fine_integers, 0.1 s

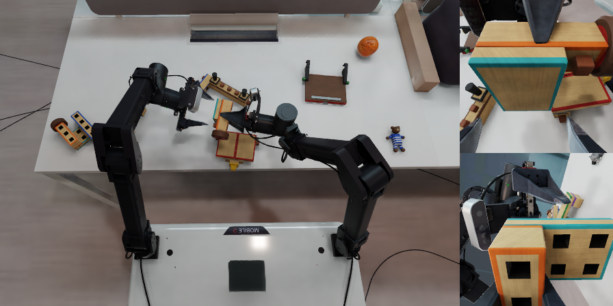R 365 62 166, 22 98 -1, 24 -6 -97, 31. L 404 119 133, -7 -87 -49, -94 22 -25, 82. Camera -42 57 907, 36 -1 -93, -1 -100 1
36462,6226,16608,-15897,-261,-3732,3129,40380,11930,13289,12788,-18697,10335,8184

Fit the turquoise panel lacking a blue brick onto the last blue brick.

36476,6234,16641,-15868,-280,-3730,0,40440,11474,13037,12697,-18724,10377,8272
